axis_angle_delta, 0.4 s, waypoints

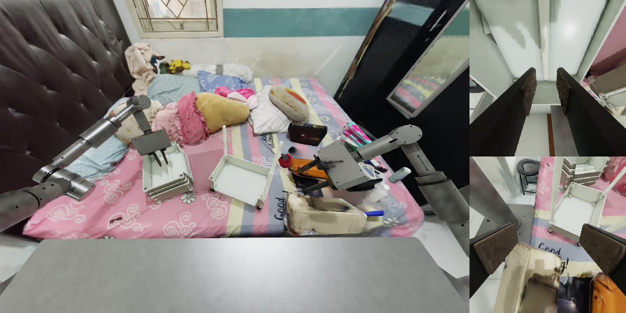R 387 -270 292, -4 71 -70, 100 5 0, 77. L 574 363 163, -36 -22 -91, 38 -92 7, 25. Base. Head 0 49. Camera 82 -2 774, 66 -1 -75, -1 -100 0

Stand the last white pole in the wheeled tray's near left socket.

right position: 0.0 0.0 0.0; rotation: -0.55 -0.59 -0.58 0.1; gripper: 7.8
left position: 0.0 -0.4 -7.8; rotation: -0.71 0.41 -0.57 0.4; gripper: 2.4
head: 0.0 -0.1
